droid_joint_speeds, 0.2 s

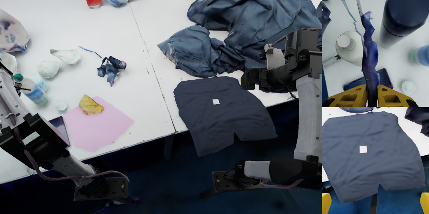R joints -12 77 97 -83 -6 -10, 276 -318 308, 45 2 -89, 0 -100 -2, 94. L joints 39 101 105 -74 -21 -49, 265 572 251, 2 49 -87, 100 2 4, 9. Camera -105 46 849, 49 -3 -87, -5 -100 0

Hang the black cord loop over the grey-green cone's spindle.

[0.00, 0.00, 0.00, 0.00, 0.00, 0.00, 0.00, 0.11, -0.17, -0.36, 0.34, 0.17, 0.14, 1.00]
